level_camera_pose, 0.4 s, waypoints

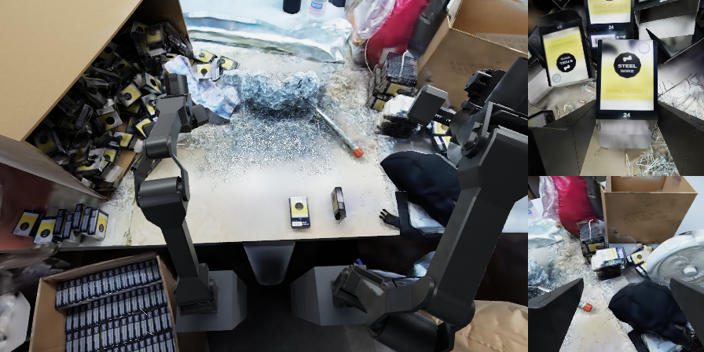R 377 425 329, 39 59 71, 88 0 -48, 85. L -279 726 502, -39 85 36, 82 14 55, 52. Camera 770, 0 91 42, 100 -1 0
R594606332539559571588500452085 L430682375461585536582514555052

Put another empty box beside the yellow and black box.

R594606332538559571588500453085 L434674370461584537582514556051
